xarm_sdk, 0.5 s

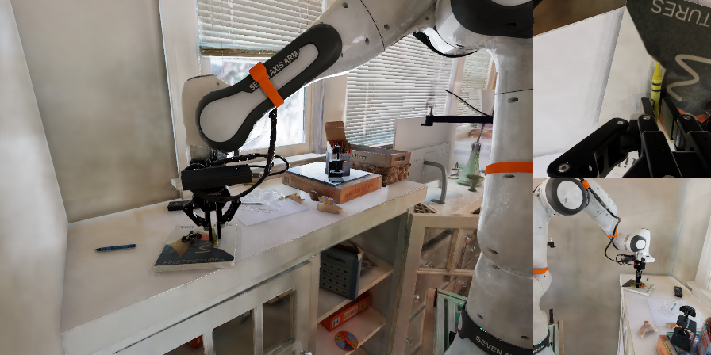R 551 144 30, 0 0 -100, 62 78 0, 15. Camera 136 528 332, 54 -79 -29, -83 -56 -2
arm.set_servo_cartesian([550.7, 143.9, 30.3, 180.0, -0.2, 141.6])
arm.set_gripper_position(149)

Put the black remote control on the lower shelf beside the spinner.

arm.set_servo_cartesian([558.4, 135.9, 71.0, 179.3, -0.5, 139.8])
arm.set_gripper_position(232)
